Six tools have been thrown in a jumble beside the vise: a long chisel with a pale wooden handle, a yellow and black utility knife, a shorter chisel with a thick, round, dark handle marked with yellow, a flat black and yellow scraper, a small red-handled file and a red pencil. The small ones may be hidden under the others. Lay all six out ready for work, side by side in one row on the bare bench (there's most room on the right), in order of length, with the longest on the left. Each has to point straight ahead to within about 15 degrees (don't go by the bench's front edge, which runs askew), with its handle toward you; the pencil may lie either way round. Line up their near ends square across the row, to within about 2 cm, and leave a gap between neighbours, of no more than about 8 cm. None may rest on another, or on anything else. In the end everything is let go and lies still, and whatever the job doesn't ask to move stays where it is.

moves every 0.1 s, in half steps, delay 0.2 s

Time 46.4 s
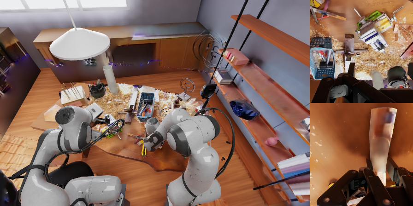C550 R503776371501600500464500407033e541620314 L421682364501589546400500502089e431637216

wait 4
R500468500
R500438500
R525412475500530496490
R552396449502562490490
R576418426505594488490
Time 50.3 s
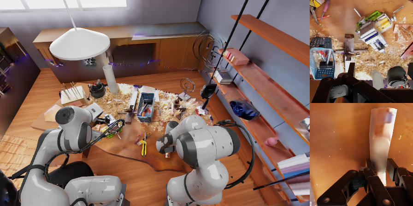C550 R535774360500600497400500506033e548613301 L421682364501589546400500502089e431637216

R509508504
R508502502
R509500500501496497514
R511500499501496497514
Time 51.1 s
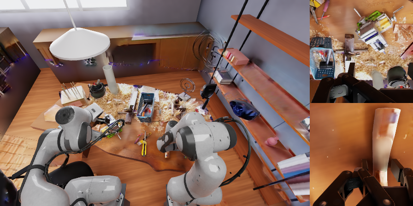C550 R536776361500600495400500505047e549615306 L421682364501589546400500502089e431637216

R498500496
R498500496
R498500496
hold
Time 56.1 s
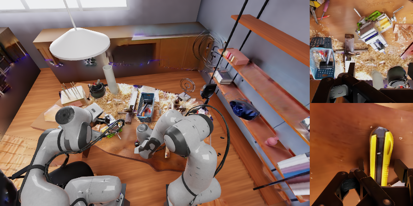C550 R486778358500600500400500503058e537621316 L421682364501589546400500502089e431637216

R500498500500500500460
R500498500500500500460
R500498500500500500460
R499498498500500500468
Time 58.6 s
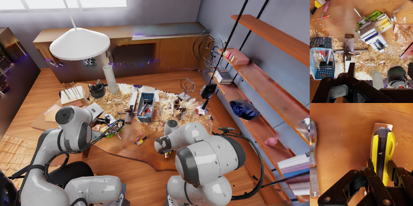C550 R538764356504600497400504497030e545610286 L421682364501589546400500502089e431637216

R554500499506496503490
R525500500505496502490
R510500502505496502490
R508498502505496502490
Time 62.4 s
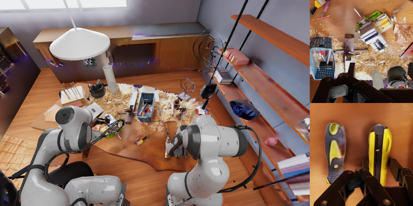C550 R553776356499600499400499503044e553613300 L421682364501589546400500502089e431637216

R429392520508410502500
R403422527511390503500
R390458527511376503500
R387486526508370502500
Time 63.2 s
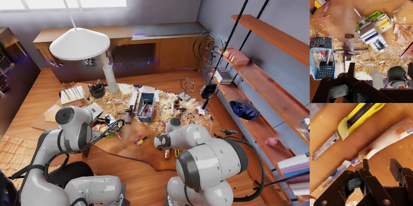C550 R531759365498600507446504416044e545610285 L421682364501589546400500502089e431637216

R396514544509366486500
R394514543508366485500
R387514547506368481500
R381516550505370479500
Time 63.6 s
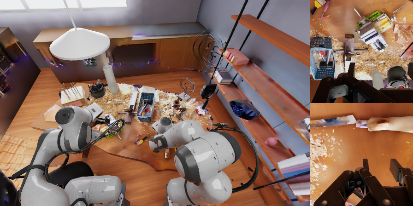C550 R518759370499599511503511401044e544611291 L421682364501589546400500502089e431637216

R374516553503384480500
R373518554500398479500
R392516548497434486500
R411516541495462491500
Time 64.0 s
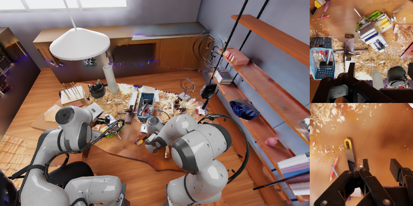C550 R499760378501599517567511427044e542614300 L421682364501589546400500502089e431637216

R447514528494482494500
R473512517495490496500
R490510507497492495500
R497506504497494495500
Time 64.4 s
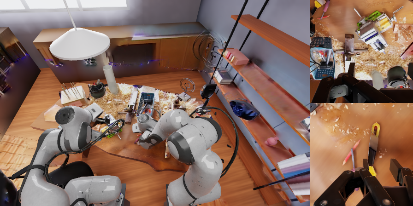C550 R489761382502599516577509436044e539616307 L421682364501589546400500502089e431637216

R498504501497494495500
R498504501498496496500
hold
hold
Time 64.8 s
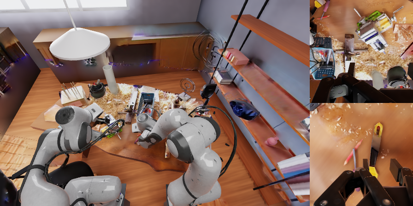C550 R488761383502599516578508438044e539617309 L421682364501589546400500502089e431637216

hold
hold
hold
hold
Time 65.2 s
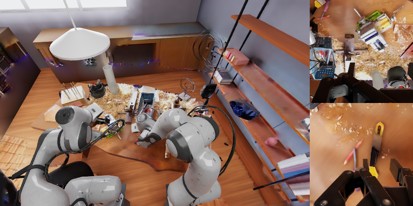C550 R488762383503599515579507439044e539617309 L421682364501589546400500502089e431637216

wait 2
R498516501495516503494
R495534503489532506494
R493554504485532506500
R490568503481524508500
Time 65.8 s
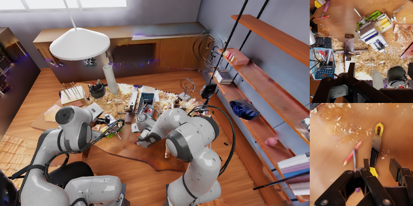C550 R488763383503599514576507435038e538619311 L421682364501589546400500502089e431637216

R489570501480514506500
R489568501480510506500
R490552503485506506500
R493540504488504507500
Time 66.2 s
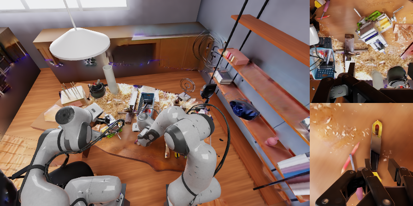C550 R488771383503600507571503429038e538622318 L421682364501589546400500502089e431637216

R495522503491504505500
R496510502495504503500
R496500500
R496496500
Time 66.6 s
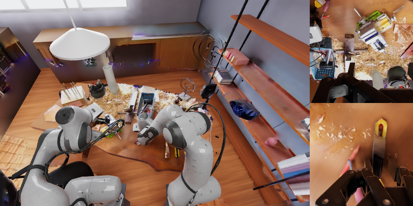C550 R488778383502600501570500428038e537627324 L421682364501589546400500502089e431637216

R496496497
R496496497
R496496497
R496496497
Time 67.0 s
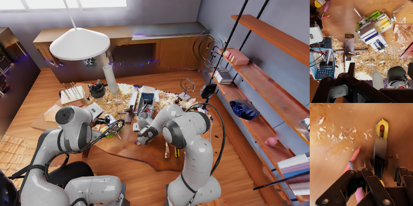C550 R488778384502600501569499428038e537627324 L421682364501589546400500502089e431637216

hold
hold
hold
hold
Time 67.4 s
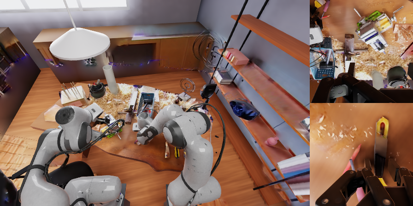C550 R487777383501600500569500427038e538627324 L421682364501589546400500502089e431637216

hold
hold
R502500499500500500463
R502500499500500500463
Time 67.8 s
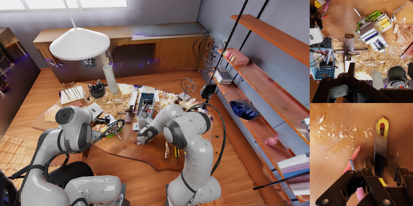C550 R487777384501600500569500427038e538627324 L421682364501589546400500502089e431637216

R502500499500500500467
R502500499500500500477
R502500499500500500484
R502500499500500500484
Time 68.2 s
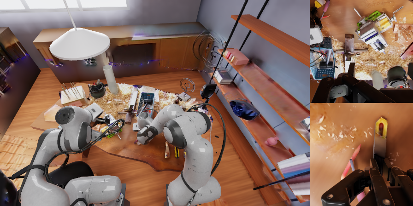C550 R487777384501600500569499427018e538627324 L421682364501589546400500502089e431637216

R502500499500500500484
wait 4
R502464499
R502430499
R548406488500524500490
R595394479504548498490
R644420464504578498490
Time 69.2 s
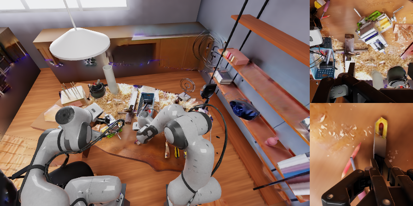C550 R487772384499600498566499425018e540624320 L421682364501589546400500502089e431637216

R671450452504598495490
R677474445504616495490
R667488447507626496490
R656492453511634499490
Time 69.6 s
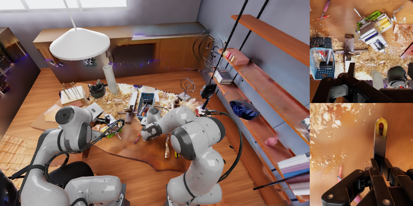C550 R509764379499600497529497404018e544616308 L421682364501589546400500502089e431637216

R648492460512636498490
R645490461513638500490
R644488464514638501490
R644488464515636503490
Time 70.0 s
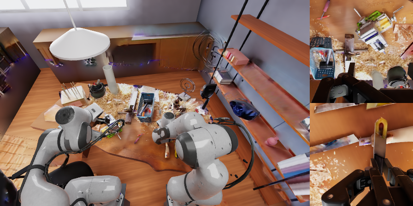C550 R533765371499600499462499407018e548612299 L421682364501589546400500502089e431637216

R649488464516636505490
R655490463516630505490
R661490462515626508490
R663492461513606507490
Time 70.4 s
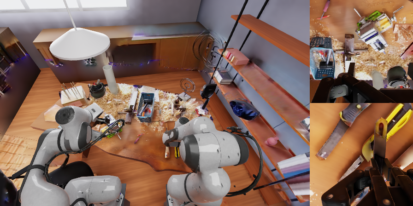C550 R553765366498600504416501445018e551611294 L421682364501589546400500502089e431637216

R662492464512590505490
R631492473508558502490
R602494482507532501490
R556494495506514499490
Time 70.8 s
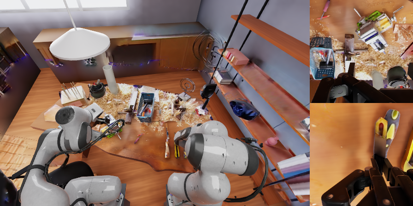C550 R578765359498600509400499495018e555610290 L421682364501589546400500502089e431637216

R528494506505504497490
R511494512
R508494514
R508494514
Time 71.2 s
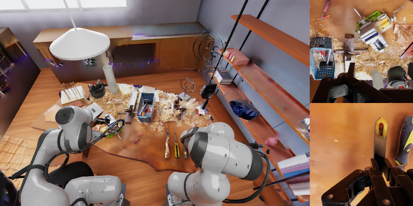C550 R587765356498599510400498505018e557610290 L421682364501589546400500502089e431637216

R508494514
R504496512
R502496508
R501498506
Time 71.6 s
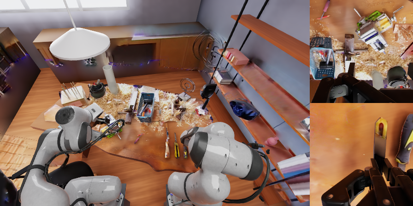C550 R587765357499599512400498505018e557610290 L421682364501589546400500502089e431637216

hold
hold
hold
hold
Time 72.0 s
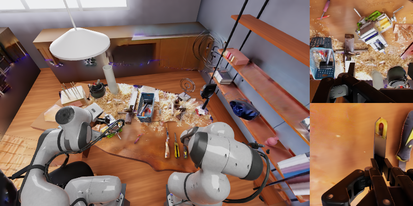C550 R588764358499599512400499505018e557610290 L421682364501589546400500502089e431637216

hold
hold
hold
hold
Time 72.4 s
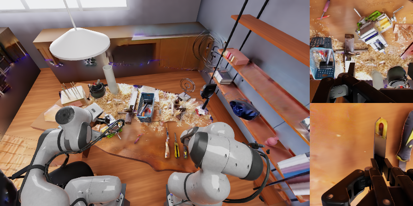C550 R588764358500599512400499504018e557610290 L421682364501589546400500502089e431637216

R499526498493498499490
R498552496486492499490
R499568498481494499490
R504576500479496500490
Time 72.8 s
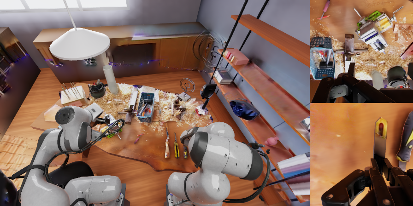C550 R587765357500599511400500503018e558611291 L421682364501589546400500502089e431637216

R506566503484500500490
R506556506487500500490
R504538507493500499490
R504522507
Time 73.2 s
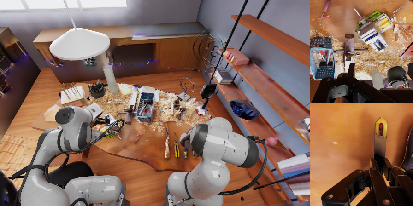C550 R587773356500600502400500501018e561613300 L421682364501589546400500502089e431637216

R503512505
R502506504
R502504504500502500514
R501504502500502500514
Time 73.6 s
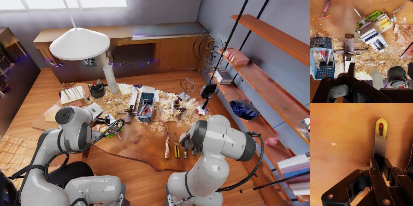C550 R587776357500600500400500500018e563615305 L421682364501589546400500502089e431637216

R501504502500502500514
R500504500498500501505
hold
hold
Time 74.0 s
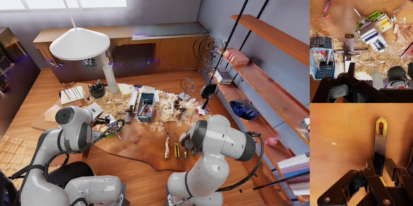C550 R588777357501600500400501501032e563615305 L421682364501589546400500502089e431637216

hold
hold
hold
hold
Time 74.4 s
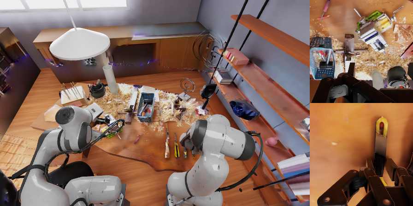C550 R588777357500600500400500501032e563615305 L421682364501589546400500502089e431637216

hold
R499464498
R499430498
R458394506503504501500
R418366512504510500500
R362392517505516502500
R321428513505520502500
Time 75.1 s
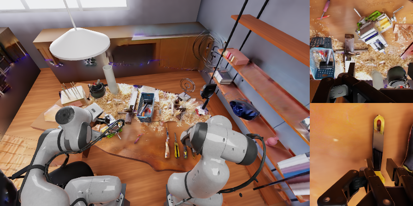C550 R586771359500600498400500502032e561613300 L421682364501589546400500502089e431637216

R302466510505524502506
R296490509504528503506
R301500513505532504506
R306502519506536506500
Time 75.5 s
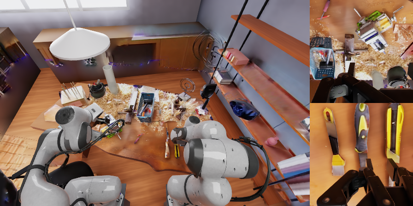C550 R557760364499600501401499512038e551610287 L421682364501589546400500502089e431637216

R310504526506536506500
R309508533504536507500
R307512537504536507500
R304516541504534507500
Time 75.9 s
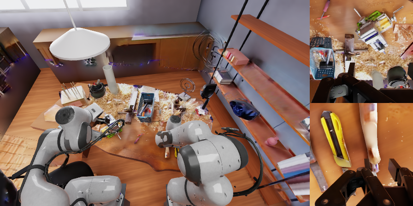C550 R531759366499600503403498525039e546610288 L421682364501589546400500502089e431637216

R304518541502530508500
R302520542501528506500
R310520542501522506500
R316520541500518504500
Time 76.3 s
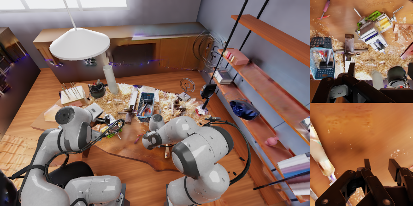C550 R501759370497600506409494540039e541612296 L421682364501589546400500502089e431637216

R354518532496512502500
R391516529496508500500
R442514524
R476510519
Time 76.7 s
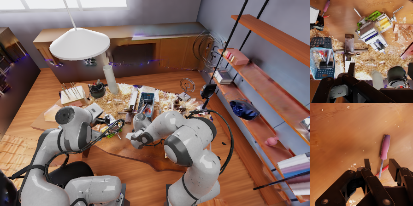C550 R472761375494600507412491547039e535617307 L421682364501589546400500502089e431637216

R498508513
R504504507
R504500503
hold
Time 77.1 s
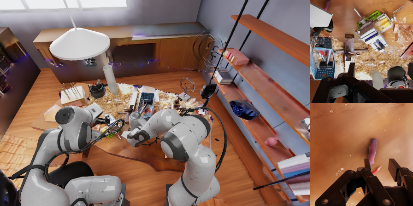C550 R469762377494600506413492548039e533620311 L421682364501589546400500502089e431637216

hold
hold
hold
hold
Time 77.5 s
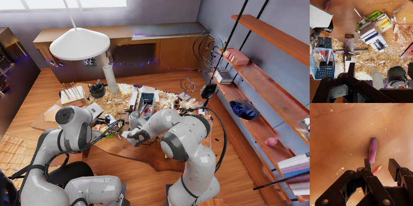C550 R469762377495600506413493549039e533620311 L421682364501589546400500502089e431637216

hold
R499530503496506497500
R498560505493514495500
R497578504492512493500
R494588506490508494500
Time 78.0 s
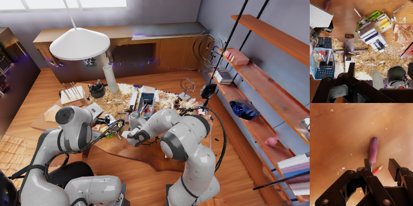C550 R470764377496600505414494551039e531621313 L421682364501589546400500502089e431637216

R491574505491504496500
R492558506494502497500
R492534506
R492516506
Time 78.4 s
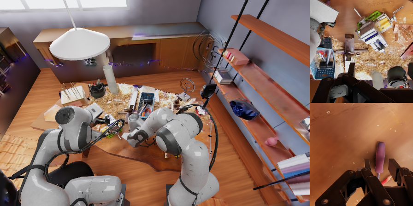C550 R470775377500600500416500554039e528626320 L421682364501589546400500502089e431637216

R493504504
R495500503
hold
hold
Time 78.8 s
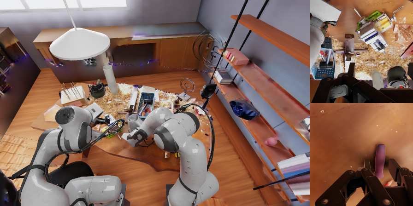C550 R470777378501600500416500554039e527628322 L421682364501589546400500502089e431637216

hold
hold
R500500500500500500462
R500500500500500500462
R500500500500500500466
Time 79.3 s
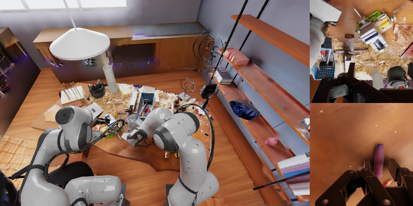C550 R469777378500600500416500554037e527628322 L421682364501589546400500502089e431637216

R500500500500500500476
R500500500500500500485
R500500500500500500485
R500500500500500500485
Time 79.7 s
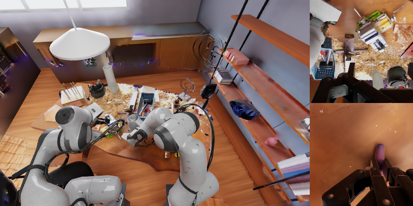C550 R469777378500600500416500554016e527628322 L421682364501589546400500502089e431637216

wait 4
R500468500
R502434499
R545408487500496500490
R590390473498490501490
R646412454499484503490
R688440441499478503490
